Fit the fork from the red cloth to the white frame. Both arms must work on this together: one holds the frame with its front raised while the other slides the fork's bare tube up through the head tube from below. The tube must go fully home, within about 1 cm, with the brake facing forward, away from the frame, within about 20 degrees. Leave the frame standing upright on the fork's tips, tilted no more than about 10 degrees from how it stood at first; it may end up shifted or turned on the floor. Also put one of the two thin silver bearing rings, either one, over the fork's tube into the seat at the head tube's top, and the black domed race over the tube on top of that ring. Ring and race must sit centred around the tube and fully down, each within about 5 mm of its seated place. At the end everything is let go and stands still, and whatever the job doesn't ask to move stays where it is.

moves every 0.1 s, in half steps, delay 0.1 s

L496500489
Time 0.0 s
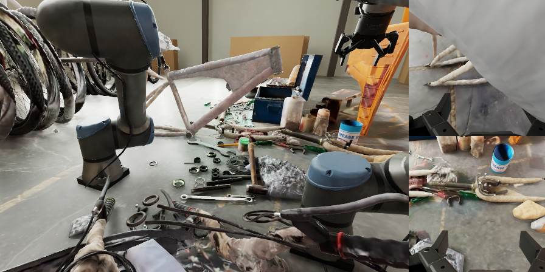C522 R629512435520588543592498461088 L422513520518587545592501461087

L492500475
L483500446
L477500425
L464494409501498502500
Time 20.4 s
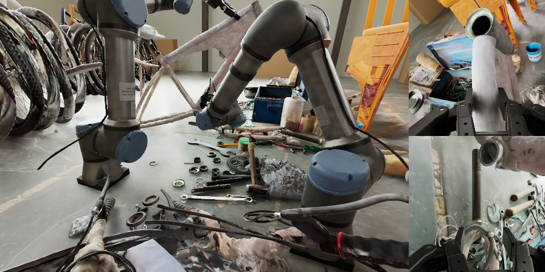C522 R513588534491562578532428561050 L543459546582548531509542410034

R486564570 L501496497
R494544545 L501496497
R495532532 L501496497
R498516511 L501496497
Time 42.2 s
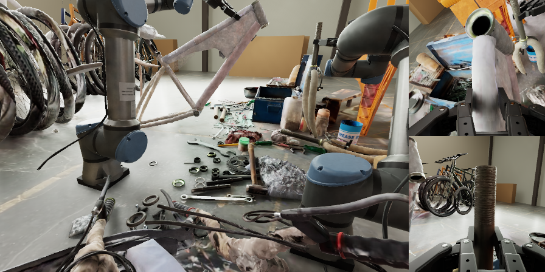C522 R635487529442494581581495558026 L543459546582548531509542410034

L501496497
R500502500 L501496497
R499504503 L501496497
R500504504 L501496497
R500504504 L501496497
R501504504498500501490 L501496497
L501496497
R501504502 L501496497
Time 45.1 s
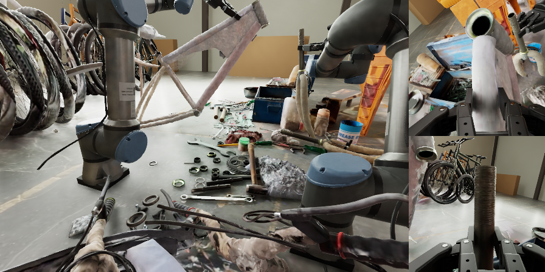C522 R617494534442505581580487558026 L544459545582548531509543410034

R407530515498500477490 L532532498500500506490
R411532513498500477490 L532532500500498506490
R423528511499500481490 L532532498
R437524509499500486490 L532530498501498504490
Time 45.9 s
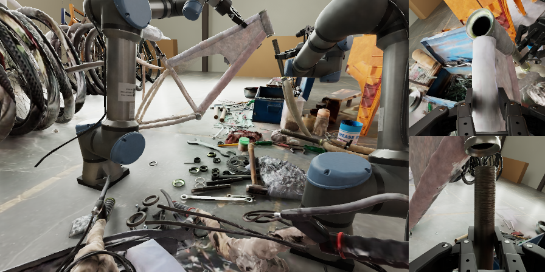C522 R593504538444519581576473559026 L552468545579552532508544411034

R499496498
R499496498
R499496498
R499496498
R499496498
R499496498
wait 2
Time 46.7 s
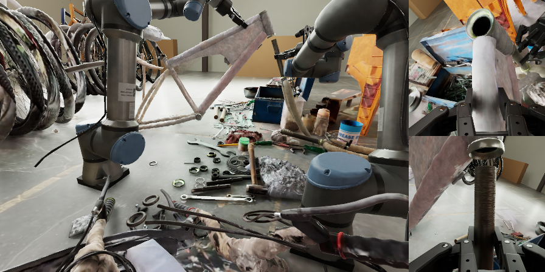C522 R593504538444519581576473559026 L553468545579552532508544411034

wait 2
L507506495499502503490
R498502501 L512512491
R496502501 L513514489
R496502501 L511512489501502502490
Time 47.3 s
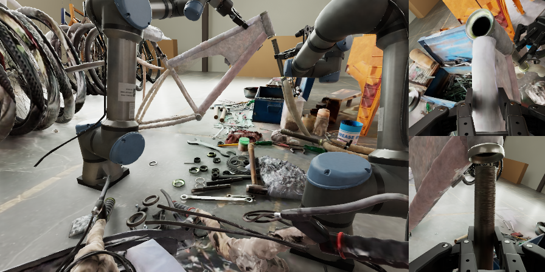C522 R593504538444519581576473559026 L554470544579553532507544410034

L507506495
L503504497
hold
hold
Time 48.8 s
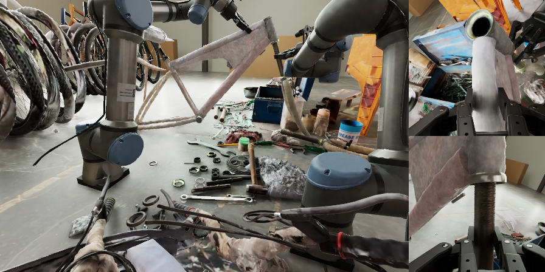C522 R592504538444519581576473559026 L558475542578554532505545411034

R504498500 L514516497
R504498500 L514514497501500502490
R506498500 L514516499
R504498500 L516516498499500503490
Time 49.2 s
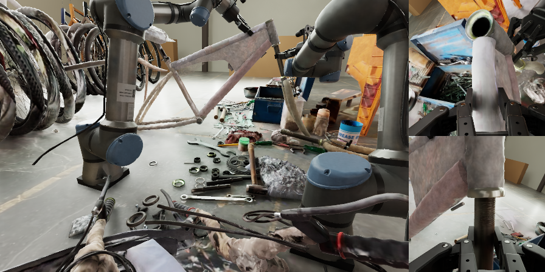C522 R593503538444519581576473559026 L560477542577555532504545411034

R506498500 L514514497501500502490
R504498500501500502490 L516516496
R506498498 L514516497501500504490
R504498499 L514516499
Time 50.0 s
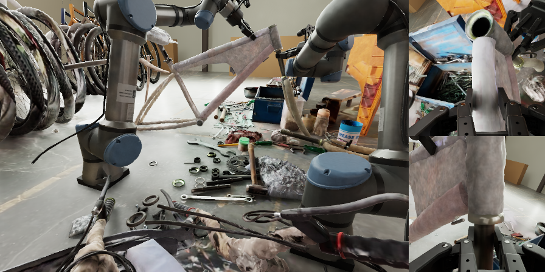C522 R594503537444518581576473559026 L564482541575557532503546411034

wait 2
R501500502500500500523
R501500502500500500523
R501502502500500500523
R500504500500500500514
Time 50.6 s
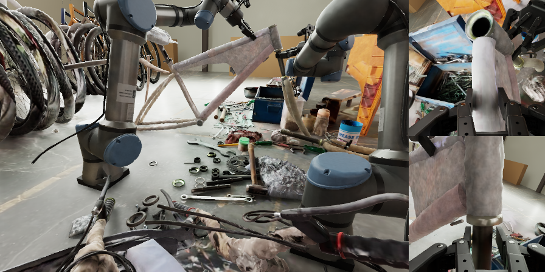C522 R594502537444518581576473559041 L564482541575557532503546411034

hold
hold
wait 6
R508498488
R517494476
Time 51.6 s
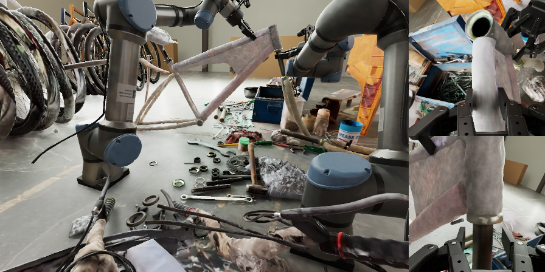C522 R594503537444518581576473559048 L564482541575557532503546411034

R536486445
R551476422
R568494405497500499500
R574512403497500497500
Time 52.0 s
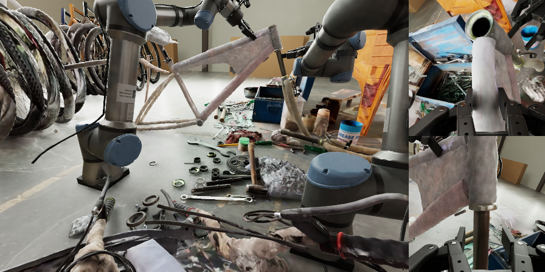C522 R602502527444518581576474559048 L564482541575557532503546411034

R571558417492500495517
R566586431491500493517
R556616452488500492516
R553624460487500490500
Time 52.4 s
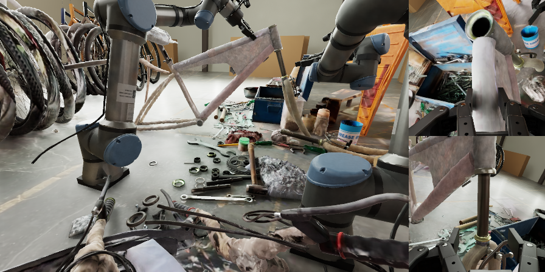C522 R614513513445524580576474560064 L564482541575557532503546411034

R549634466486500491500
R549634466486500491500
R548634468486500491500
R546632469487500490500
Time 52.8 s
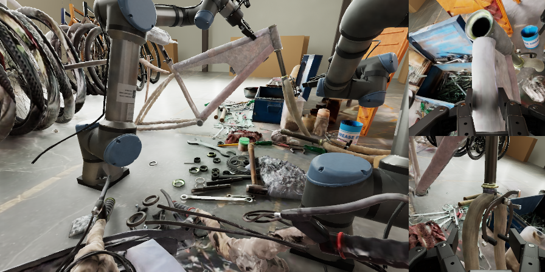C522 R623537507447534577574475562065 L564482541575557532503546411034

R541626478487502490500
R533622485488502492500
R510592509492500495500
R489564528
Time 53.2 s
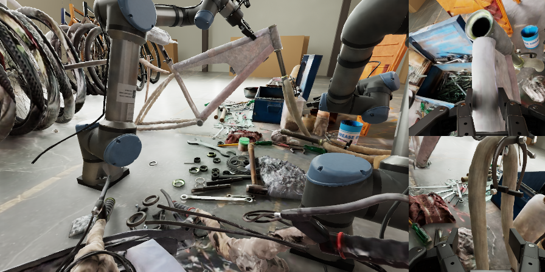C522 R630560503449543574573476564065 L564482541575557532503546411034

R481530533
R484518525
R494504511
R496500506
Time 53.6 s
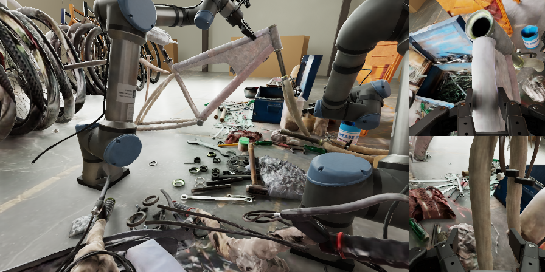C522 R627567507449544574573476564065 L564482541575557532503546411034

hold
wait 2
R491504516497496499500
R482512531494490500500
R469524547494488500500
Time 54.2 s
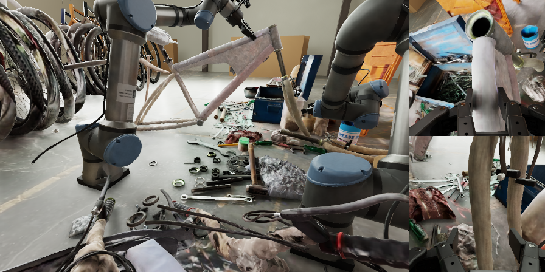C522 R626567509448545573572477566065 L564482541575557532503546411034

R463532549496492500500
R470528538
R480518525
R493508509498500501460
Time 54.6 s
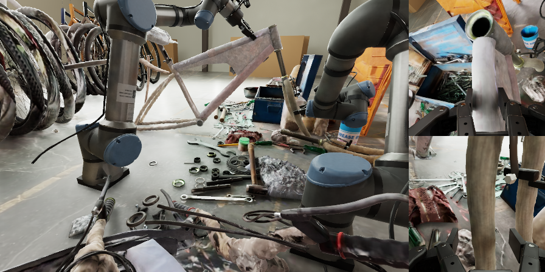C522 R621572517445547569569478569065 L564482541575557532503546411034

R495504504498500501460
R500502500500500500460
R500500500500500500460
R500500500501500502466
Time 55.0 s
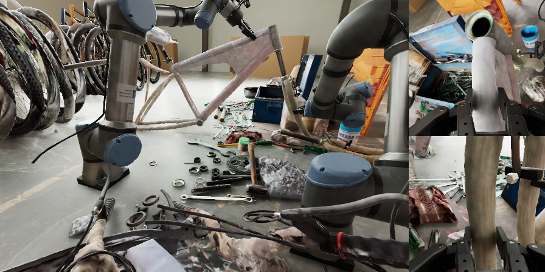C522 R620572518445548569569479569034 L564482541575557532503546411034

R500502500501500502466
R500500500500500500466
hold
hold
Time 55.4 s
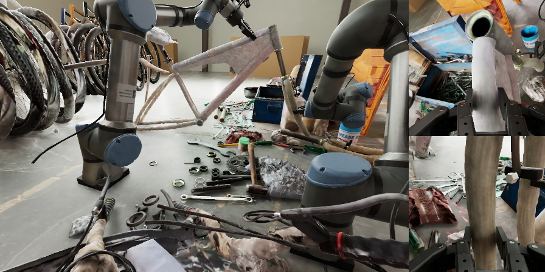C522 R620572518445547569569479569034 L564482541575557532503546411034

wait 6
R498496501
R496490501
R490474502
R486456503
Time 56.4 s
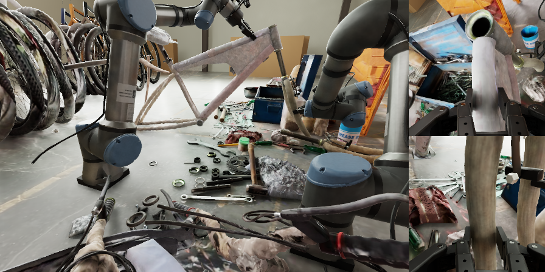C522 R620572518445548569569479569034 L564482541575557532503546411034

R484438504504504499490
R485432506503506497490
R481428505505508496490
R477430507505508496490
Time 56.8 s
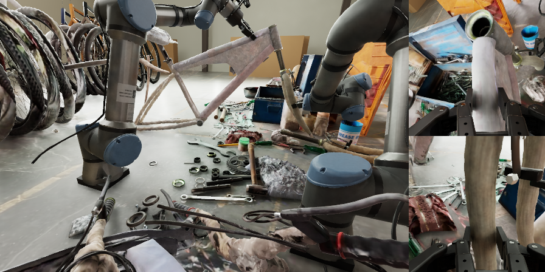C522 R617563519448548570570478568034 L564482541575557532503546411034

R474432506506508498490
R472432506506508500490
R474434506504504500490
R475434508
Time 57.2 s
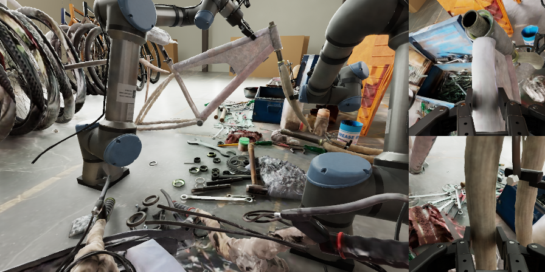C522 R613552520452547574573476564034 L564482541575557532503546411034

R479442506
R483446505
R488462502
R493468503
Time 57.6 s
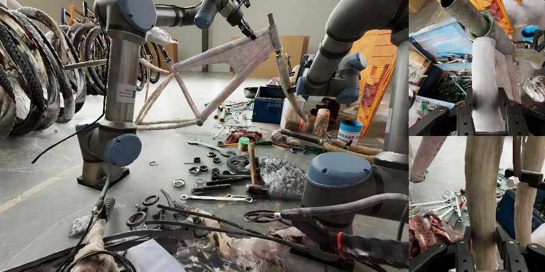C522 R609544520452547574574476563033 L564482541575557532503546411034

R494482502
R496484501
R498488501
R498488501
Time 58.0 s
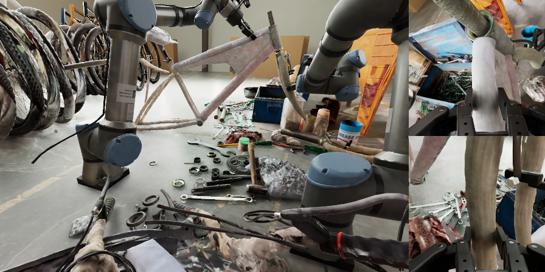C522 R609543521452547574574476563033 L564482541575557532503546411034

R498488501
R498488501
R498488501
R498488501
R496484501
R496480501
R494476502
R494476502
R494476502
R494478502
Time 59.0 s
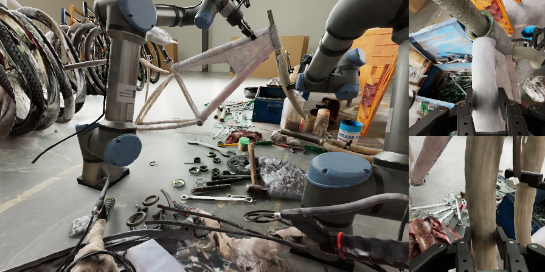C522 R608541521452547574574476563033 L564482541575557532503546411034

R493476503
R494476502
R492474501
R500500500500500500490
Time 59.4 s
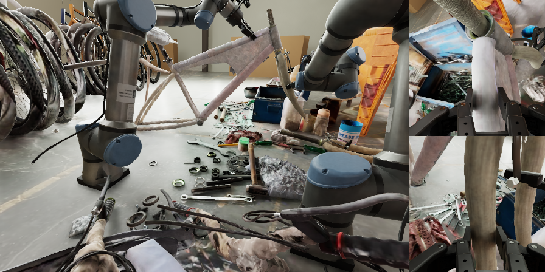C522 R608540521452548573574477563033 L564482541575557532503546411034

R500500500
L501504497
hold
hold
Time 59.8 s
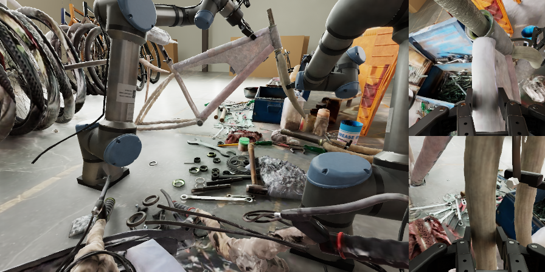C522 R608540521452548573574477563033 L564482541575557532503546411034

R502502499 L506506498
R504508499 L508512499
R510526498501500504490 L520526496500500504490
R512538498503500507490 L526534494
R518554497504500509490 L536548493501500508490
R518560497504500509490 L539550491501500508490
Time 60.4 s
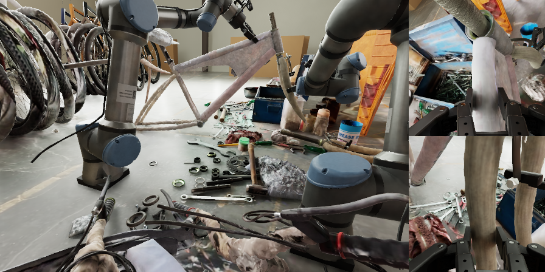C522 R610546520451547574574478563034 L567486541574559532502546411034

R520566496502500510490 L541556490502500510490
R517564495504500509490 L541554490503500507490
R516562496504500509490 L539554491503500507490
R514562497503500507490 L538554492503500507490
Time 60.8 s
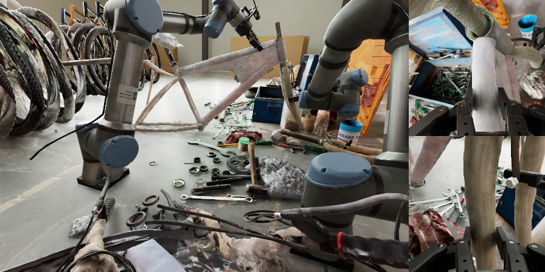C522 R613558520449543574576482563034 L574496539571562533500547412034

R510548498503498507490 L529542493500500506490
R507536497502498506490 L524534495
R504522499 L517522495501502502490
R502514499501500504490 L514516497
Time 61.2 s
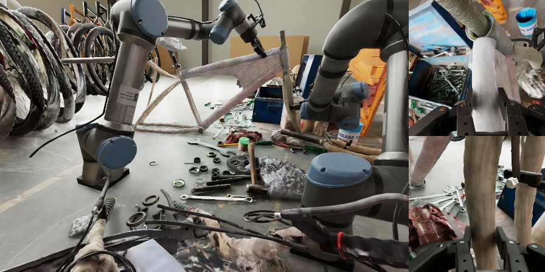C522 R615567519447540575576484563034 L579503538568565534498548412034

R500510500 L509512496
R500510500 L509514495
R499510498 L506514493
R499510498 L506514493
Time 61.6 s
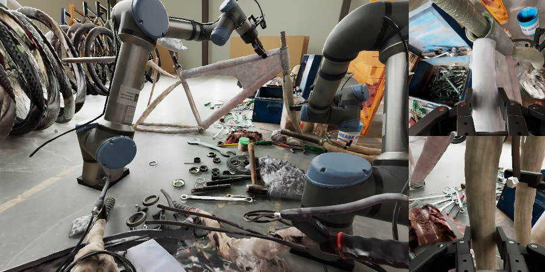C522 R616568519447539575576484562033 L579504539569564535499549413034

R499510498 L506514493
R499510498 L506514493
R499510498 L506514493
R499510498 L506514493
R499510498 L506514493
R499510498 L506514493
R499510498498500501526 L506514493497502503534
R499510498498500501526 L506514493497502503534
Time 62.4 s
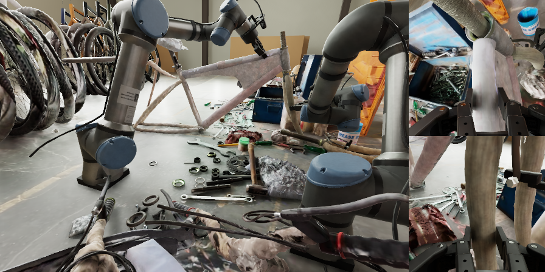C522 R616568519447538575576484562033 L579504539569564535499549413034

R499510498498500501526 L506514493497502503534
R500504500498500501518 L502512499499500503528
R500502500500500500505 L499510503499498503516
L499506503
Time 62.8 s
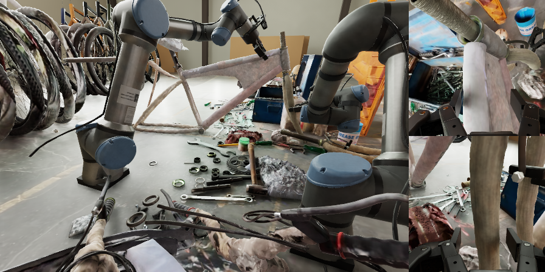C522 R616569519446539575576485563059 L580505538568565534497548412066

L500504500
hold
hold
hold
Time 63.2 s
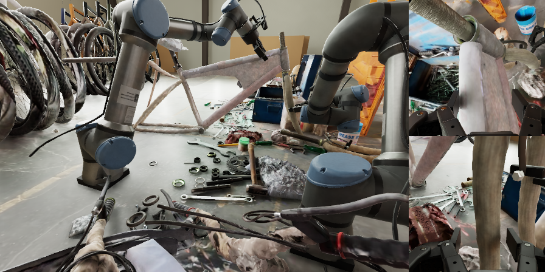C522 R616569519446539575576485563060 L580505538568565534498548412068

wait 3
L490492495
L479482491
L452458476
L433436466
L412452440496508501500
L406480423494514502500
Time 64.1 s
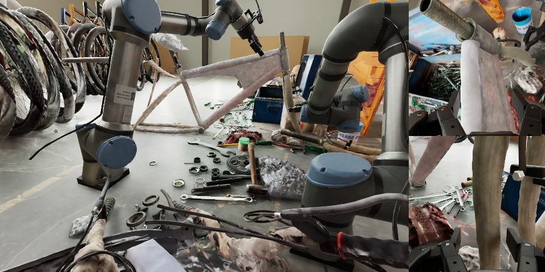C522 R616569519446539575576485563060 L572499533568566533497548412068

L407530405489522504500
L416556400489524504500
R506494489 L423580397487526505500
R515488479 L425582396487526505500
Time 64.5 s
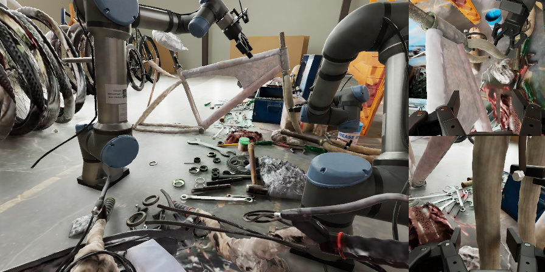C522 R616569519446539575576485563060 L556504516569570520484541410068

R534474450 L426582398487526505500
R547460432 L426582398487526505500
R513464411496504500500 L426582398487526505500
R470472407491508499500 L426584398487526505500
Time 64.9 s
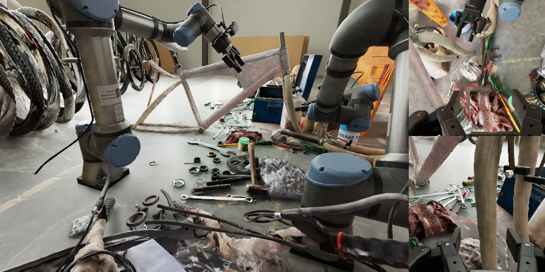C522 R621565510447539575577485563060 L543520497568573502468533411068

R413494420489514498500 L427584400487526505484
R389506440489514498500 L427582400487526505484
R367518455487514499500 L426582398485526506485
R367518455487514499500 L426582398485526506500
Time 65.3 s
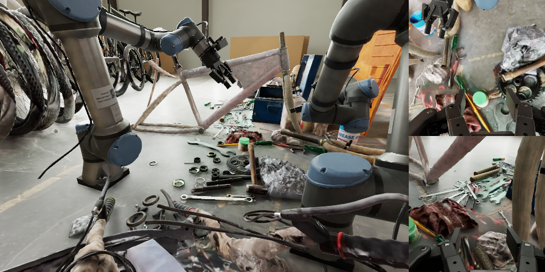C522 R606565496453545575581489557060 L529536479564575484452523415053

R367518455487516499500 L426584398487526505500
R369520455489516498500 L427584400487526505500
R369518457487516499500 L426584398487526505500
R367520457487514499500 L427584400487526505500
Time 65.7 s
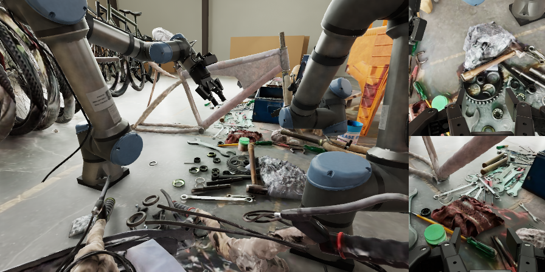C522 R582569488461553575586493550060 L516551460557575467438514423052

R367518455487514499500 L426584398487526505500
R367520455489514498500 L427584400487526505500
R367520455489516498500 L429586401487526505500
R367520455487516499500 L432588404487526505500
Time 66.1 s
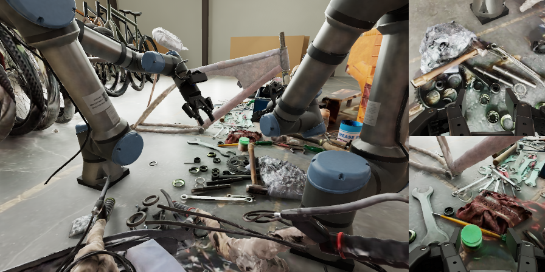C522 R558573480468559574591496542060 L503567441548573451426505433052

R366520454487514499500 L444596412489522504500
R367520455487514501500 L458602420491518504500
R369524457487514501500 L481610441496510501500
R370526458487516499500 L497612454498506501500
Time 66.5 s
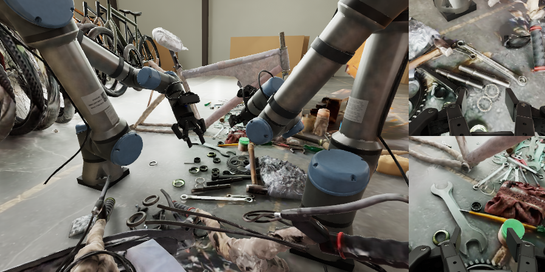C522 R534578472475566571594499534060 L493585426539571441417498444052

R383544470489512498500 L508596471
R394564481491512499500 L510582475
R434592502494506500500 L508552486
R458600514 L505536490
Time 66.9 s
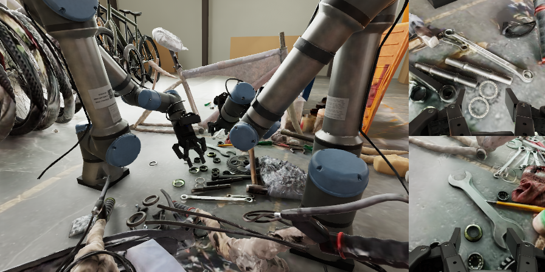C522 R513587467481571568596500526060 L494601420538570440416498445052

R487592522 L501514497
R490578519 L501506497
R495548515
R495534510
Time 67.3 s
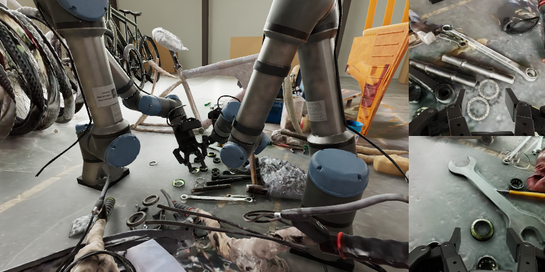C522 R510603470482571568597500526060 L495605419538570440416498445052

R498512505
R499506503
hold
hold
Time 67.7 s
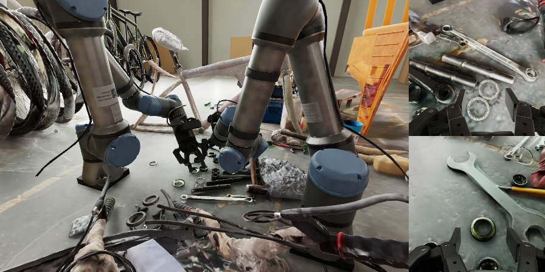C522 R509606471482571568597500526060 L495605419538570440416498445052

R497504514500502500500 L499504515
R496508527 L499506530502498499500
R494530534 L503528525
R495546530 L509548507
R495550521 L509554490
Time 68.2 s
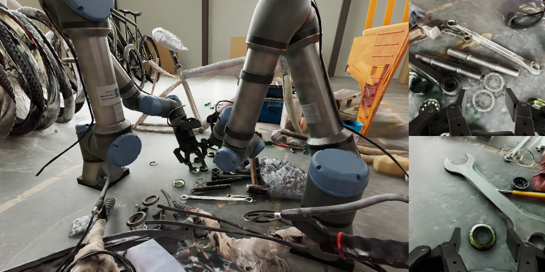C522 R509609476482571568597500525060 L495607423539571441417499444052

R498540516 L508544488
R499524509 L505526490
R498514505 L502516495
R499504503502500499460 L499504498502500499460
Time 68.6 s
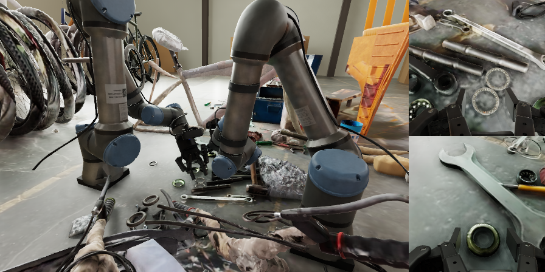C522 R508616478482571568597500525060 L496614421539571441417499444052

R498502501502500499460 L500502500502500499460
R500500500500500500460 L500502500502500499460
R500500500500500500460 L500502500500500500463
R500500500500500500460 L500502500500500500478
